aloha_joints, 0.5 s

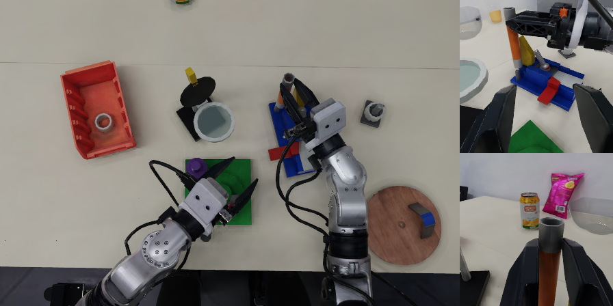R joints -30 -2 -6 6 4 13 29, 417 -61 144, 85 53 3, 53 -85 -4, 18. L joints -9 35 -19 -48 -38 41 3, 269 17 144, 71 -68 -20, -69 -72 0, 47. Camera 146 33 851, 21 0 -98, 2 -100 0
[-0.149, 0.602, -0.326, -0.833, -0.667, 0.724, 0.052, 0.56, -0.520, -0.040, -0.106, 0.106, 0.066, 0.221, 0.503, 0.22]

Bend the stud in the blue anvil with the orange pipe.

[-0.149, 0.602, -0.326, -0.833, -0.667, 0.724, 0.052, 0.58, -0.493, -0.025, -0.090, 0.129, 0.046, 0.135, 0.490, 0.04]
